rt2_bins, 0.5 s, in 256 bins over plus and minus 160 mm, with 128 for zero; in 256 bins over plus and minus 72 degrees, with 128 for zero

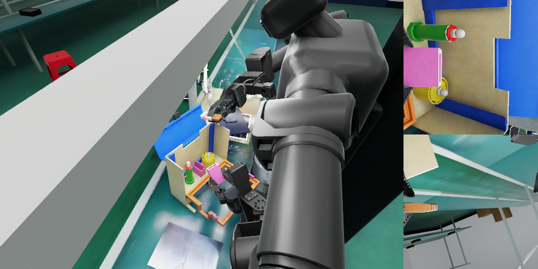R 247 7 327, 27 95 -15, 38 4 93, 10. L 177 115 166, 69 -58 -43, -59 -80 14, 40. Camera 47 545 788, 29 -67 -69, -92 -40 0

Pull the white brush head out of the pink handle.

0 139 122 114 98 85 132 255 128 128 128 128 128 128 188
